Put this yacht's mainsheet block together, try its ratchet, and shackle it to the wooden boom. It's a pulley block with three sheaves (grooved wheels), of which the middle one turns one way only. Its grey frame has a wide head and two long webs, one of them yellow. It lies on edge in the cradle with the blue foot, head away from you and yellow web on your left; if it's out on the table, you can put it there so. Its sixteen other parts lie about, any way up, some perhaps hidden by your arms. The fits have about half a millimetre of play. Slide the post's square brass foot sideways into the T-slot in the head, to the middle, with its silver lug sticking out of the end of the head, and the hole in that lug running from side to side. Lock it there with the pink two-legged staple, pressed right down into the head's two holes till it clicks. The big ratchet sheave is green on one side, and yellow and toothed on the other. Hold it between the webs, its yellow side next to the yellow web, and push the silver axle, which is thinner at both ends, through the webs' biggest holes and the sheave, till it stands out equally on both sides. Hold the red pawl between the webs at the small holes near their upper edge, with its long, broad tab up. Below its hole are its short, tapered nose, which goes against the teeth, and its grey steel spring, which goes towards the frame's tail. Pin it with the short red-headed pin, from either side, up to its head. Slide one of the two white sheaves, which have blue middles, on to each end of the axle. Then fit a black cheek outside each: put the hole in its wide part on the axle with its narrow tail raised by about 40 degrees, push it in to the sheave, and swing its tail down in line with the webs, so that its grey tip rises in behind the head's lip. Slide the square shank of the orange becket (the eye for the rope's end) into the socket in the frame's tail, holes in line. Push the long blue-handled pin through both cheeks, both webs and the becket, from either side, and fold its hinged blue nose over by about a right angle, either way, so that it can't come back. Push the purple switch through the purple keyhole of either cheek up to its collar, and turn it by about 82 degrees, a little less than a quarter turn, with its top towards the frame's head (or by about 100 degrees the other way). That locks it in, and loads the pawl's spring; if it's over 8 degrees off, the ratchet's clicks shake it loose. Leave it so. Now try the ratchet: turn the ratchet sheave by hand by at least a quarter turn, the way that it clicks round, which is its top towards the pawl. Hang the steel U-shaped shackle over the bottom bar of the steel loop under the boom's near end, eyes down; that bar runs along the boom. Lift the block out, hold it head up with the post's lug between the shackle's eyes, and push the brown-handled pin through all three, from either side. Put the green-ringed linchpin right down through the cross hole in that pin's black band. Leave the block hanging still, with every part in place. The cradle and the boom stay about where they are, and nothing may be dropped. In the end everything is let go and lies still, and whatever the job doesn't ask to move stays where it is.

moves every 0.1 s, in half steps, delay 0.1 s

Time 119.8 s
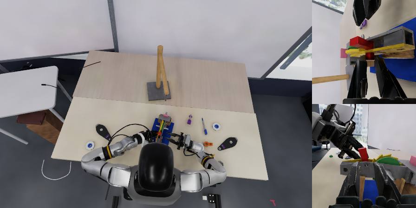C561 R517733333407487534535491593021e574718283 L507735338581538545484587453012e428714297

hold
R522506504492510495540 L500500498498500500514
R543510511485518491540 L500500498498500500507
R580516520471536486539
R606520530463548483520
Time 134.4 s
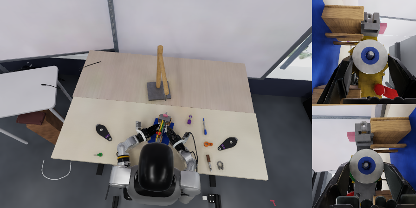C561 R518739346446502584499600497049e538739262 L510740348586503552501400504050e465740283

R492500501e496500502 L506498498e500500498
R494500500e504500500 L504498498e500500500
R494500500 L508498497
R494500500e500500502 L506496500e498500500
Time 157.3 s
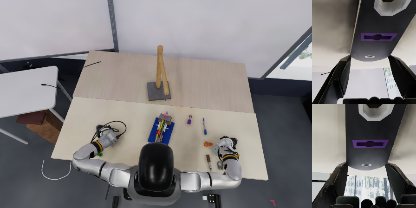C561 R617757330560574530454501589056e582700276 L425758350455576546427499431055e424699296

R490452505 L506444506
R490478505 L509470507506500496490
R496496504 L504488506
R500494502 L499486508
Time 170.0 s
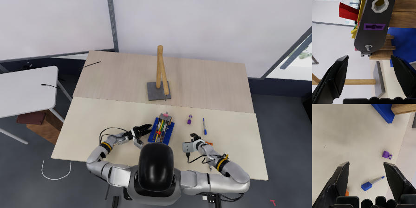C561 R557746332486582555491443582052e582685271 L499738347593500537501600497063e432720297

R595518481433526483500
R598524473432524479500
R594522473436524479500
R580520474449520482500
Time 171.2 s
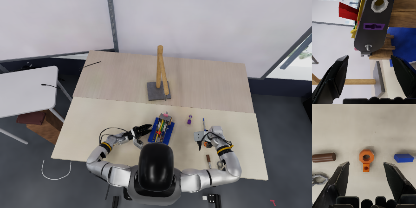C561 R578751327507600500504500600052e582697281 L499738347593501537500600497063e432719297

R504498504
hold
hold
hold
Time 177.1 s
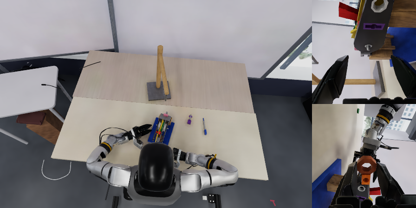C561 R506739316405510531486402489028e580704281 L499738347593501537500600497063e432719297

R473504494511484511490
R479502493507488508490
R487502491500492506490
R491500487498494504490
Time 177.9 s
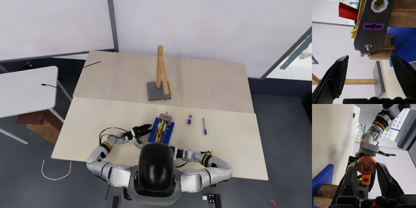C561 R502740317403503523492403479028e578710284 L499738347593501537500600497063e432719297

R495498490
R495498492
R498498494
hold
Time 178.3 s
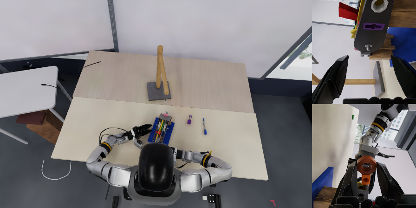C561 R502740316402502522493402480028e578710284 L499738347593501537500600497063e432719297

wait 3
R500502504
R503502510
R503504510
R505502510
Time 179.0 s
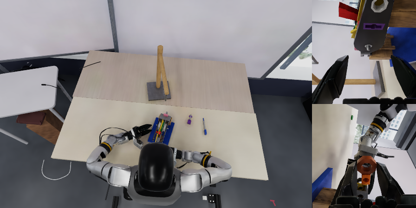C561 R501740316402502522494402480028e577710284 L499738347593501537500600497063e432719297

R503500508
R502500506
R502500506
R502500506
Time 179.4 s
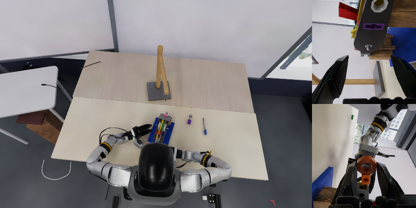C561 R502740316402502522494402480028e577710285 L499738347593501537500600497063e432719297

R502500506
R502500504
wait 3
R500500502
R500500504
R503500508
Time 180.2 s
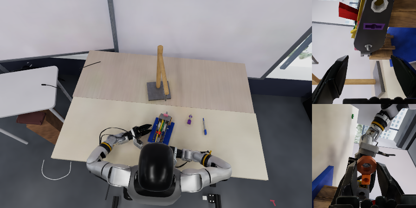C561 R502740317402502522494402480028e577710285 L499738347593501537500600497063e432719297

R504502506
R504504502
R504504500
R504506500
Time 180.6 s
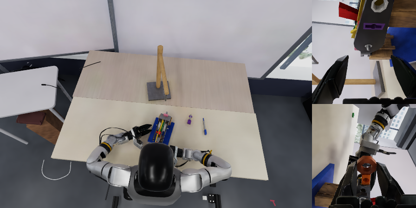C561 R503740318403502522494402480028e577710285 L499738347593501537500600497063e432719297

R500504502490508503490
R498502504484516505490
R495496508476524508490
R495492512475528508490
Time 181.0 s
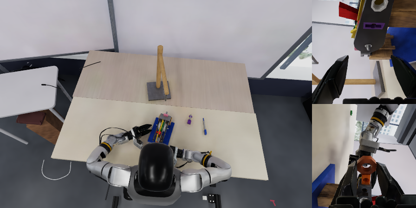C561 R503740319404500527496401486028e577711284 L499738347593501537500600497063e432719297

R497494510482520505490
R498496504492510501490
hold
hold
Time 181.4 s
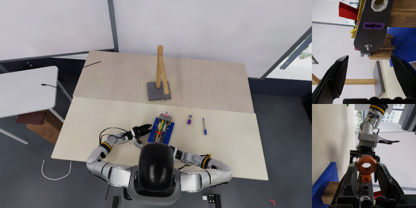C561 R502739320407501537497400496028e578711282 L499738347593501537500600497063e432719297

hold
hold
hold
hold
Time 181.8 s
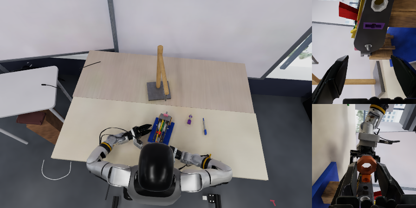C561 R502739320407502537497400496028e578711282 L499738347593501537500600497063e432719297

hold
R500500504498500502490
R501498508496502502490
R503498514
R505500518
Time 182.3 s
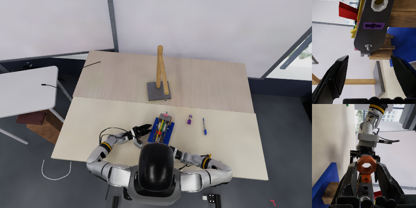C561 R502739320407501538498400498028e578711282 L499738347593501537500600497063e432719297

R505500520
R505500518
R503500514
R503500512
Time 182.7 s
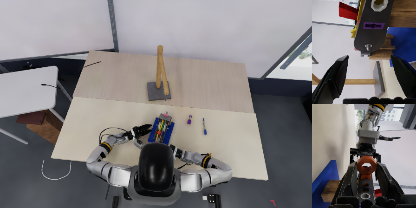C561 R503739322407501538498400498028e578711283 L499738347593501537500600497063e432719297

R503500510
R503500508
R503500508
R501500508
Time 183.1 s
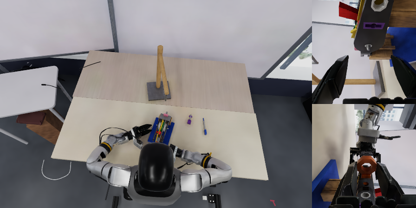C561 R503739322407501538498400498028e577711283 L499738347593501537500600497063e432719297

R500500506
hold
hold
hold
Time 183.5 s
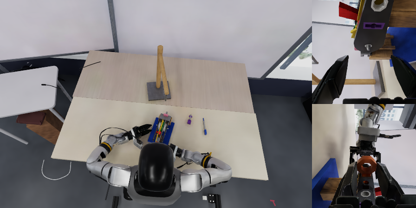C561 R503739323408501538498400498028e577711283 L499738347593501537500600497063e432719297

R500500502500500500514
R500500500500500500507
hold
hold
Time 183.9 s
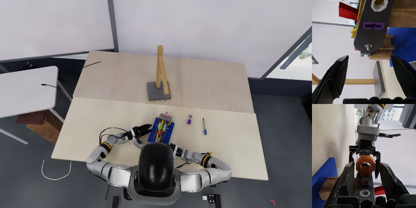C561 R503739324408501538498400497036e577711284 L499738347593501537500600497063e432719297

hold
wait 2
R510502493
R521500490
R541500485498500502500
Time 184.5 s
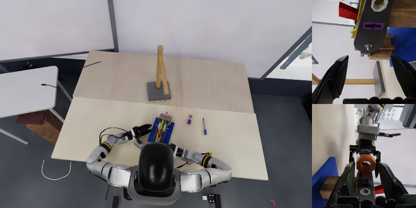C561 R504739323408501539498400498035e578710283 L499738347593501537500600497063e432719297

R553498478496502504500
R569492481485514513506
R579484484473524520506
R589478487462534531500
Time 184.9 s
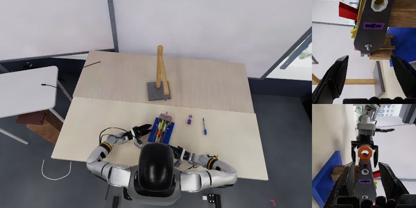C561 R515739320410500543502400504038e581705278 L499738347593501537500600497063e432719297

R595472489456538535500
R601474489453544540500
R608478490449546540500
R606486496447548542500
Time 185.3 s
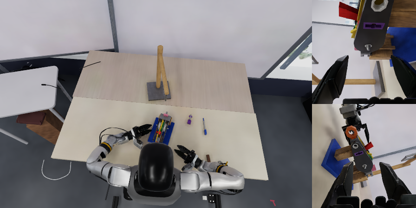C561 R532734317423497564525407526040e582695273 L499738347593501537500600497063e432719297

R606492502447548540500
R603504513447548540500
R602514519447548540500
R594524529447548538500
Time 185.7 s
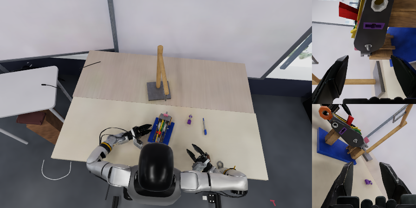C561 R549733319444503583556427540040e582690271 L499738347593501537500600497063e432719297

R589532534446546536500
R577534539454540531500
R569536539460538529500
R561542540462536527500
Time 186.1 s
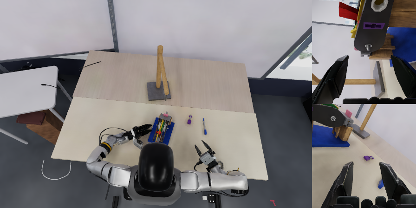C561 R562738325463518591579454541040e582691271 L499738347593501537500600497063e432719297

R561546542462536525500
R564552548458538527500
R566558551454540529500
R564558548454540529500
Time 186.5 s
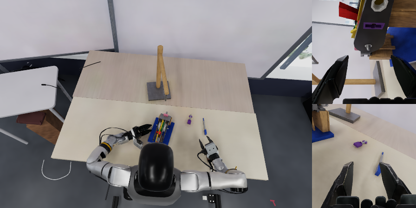C561 R571744334477534591592477531040e583692273 L499738347593501537500600497063e432719297

R559558542456538527500
R546544531467528520500
R536530523477520514500
R529514510488512505500
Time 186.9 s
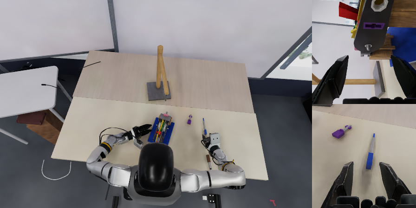C561 R579753341488551585599498515040e582692276 L499738347593501537500600497063e432719297

R518502505496506500500
R512498503
R510496503
R510496501
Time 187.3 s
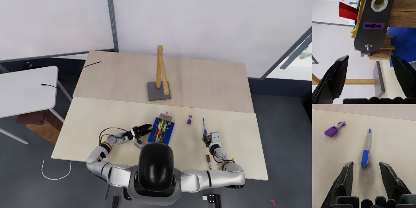C561 R580755342489554583599501512040e582693276 L499738347593501537500600497063e432719297

R510496501
R508496501
R506496502
R504498502
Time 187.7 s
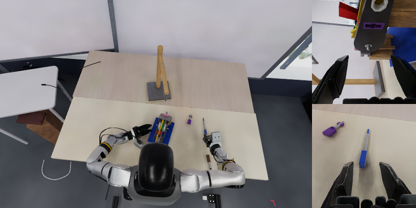C561 R581755342490554583599500512040e582693276 L499738347593501537500600497063e432719297

hold
hold
hold
hold
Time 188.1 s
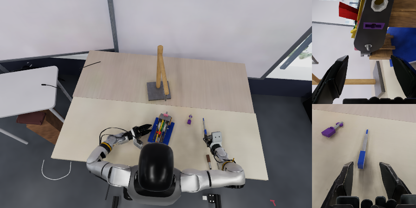C561 R582754342490554584599500512040e582693277 L499738347593501537500600497063e432719297

R493512517498508500500
R488526533498518502500
R491528535498518500500
R498524526498514500500
R505514518498510498500
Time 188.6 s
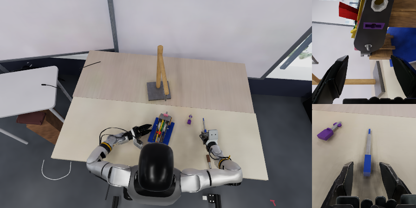C561 R579758347495555583600501505040e582697279 L499738347593501537500600497063e432719297

R503512516
R503506510
R502502506
R500498502502500500467
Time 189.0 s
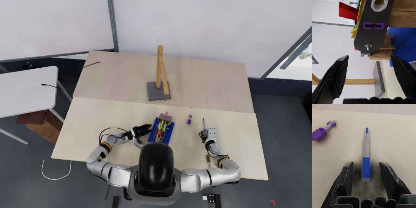C561 R580760349498556583600501502040e581699281 L499738347593501537500600497063e432719297

R498498502502500500467
R498498502502500500480
hold
hold
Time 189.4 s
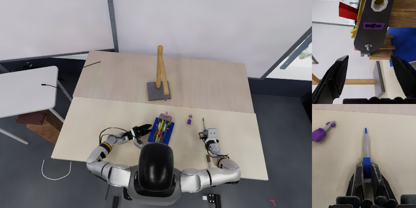C561 R580760349498555583600501501010e581699281 L499738347593501537500600497063e432719297

hold
R500488494
R499478488
R497458486
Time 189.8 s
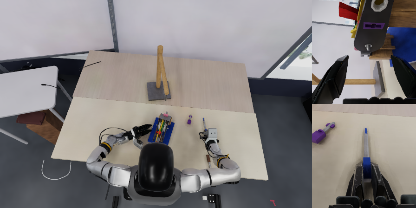C561 R580759349499555584600500501010e582698280 L499738347593501537500600497063e432719297

R493444488
R494462494
R488484499
R492500501
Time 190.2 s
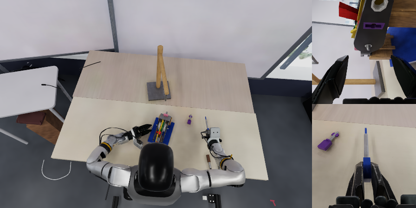C561 R581751347499555584600500501010e582691277 L499738347593501537500600497063e432719297

R496500500
hold
hold
R481496489502486498490 L497500492492494501460
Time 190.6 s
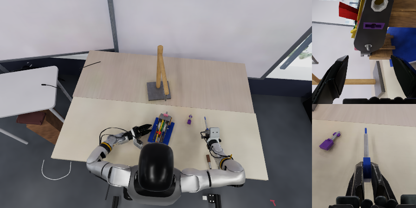C561 R580751347499555584600500501010e582691277 L499738347593501537500600497063e432719297

R466492478504472496490 L495500484484488499460
R439486460508450493491 L500494478480484497460
R422484448509436491491 L508490477480482497470
R409482440511428489491 L515490483488488497483
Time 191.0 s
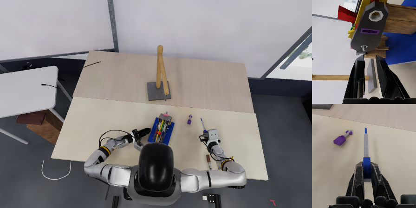C561 R574749343485553584598497519010e582689276 L498740343590506543500599487008e430719292

R405480437511426489491 L521490490494494498500
R405482435511426489491 L516494497
R407484433511428489491 L510496497
R411486432511428491491 L504500496
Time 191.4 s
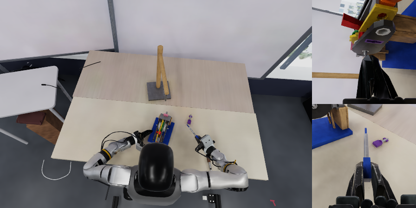C561 R559745334454548575581487558010e582687273 L500738342588507547501599483000e430720290

R415486432509430491491 L504500496
R423486439509436491491 L504500496
R432488445507444489491 L504500496
R439490456506454494491 L504500496
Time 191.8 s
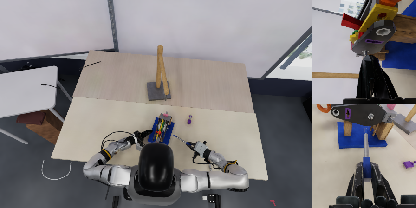C561 R545742324431548554550478584010e582685273 L501738342588507547501599483000e430720290

R449492464504464496491
R462498479500478498491
R469500488498488500491
R481504493
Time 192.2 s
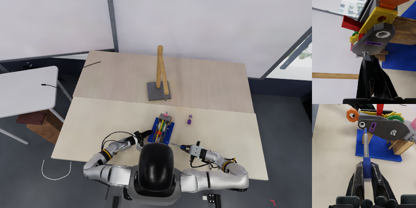C561 R537741319423548541532473591010e582685273 L501738342588507547501599483000e430720290

R490504495
R496502496
R496502496
R496502496
